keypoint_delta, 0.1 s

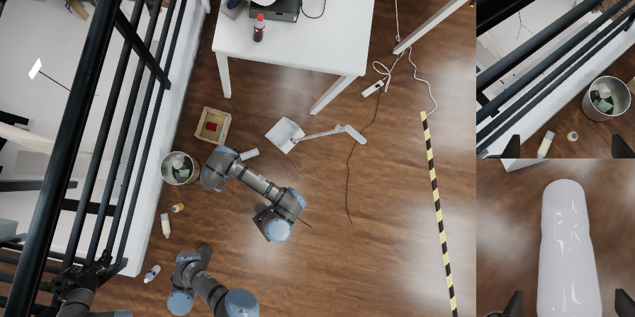R 32 1801 194, 60 77 22, 34 0 -94, 87. L -530 862 -288, -28 87 40, 81 0 58, 88. Camera 1837, 0 99 10, 100 0 0

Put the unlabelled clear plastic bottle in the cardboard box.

R504505502502500495499500503
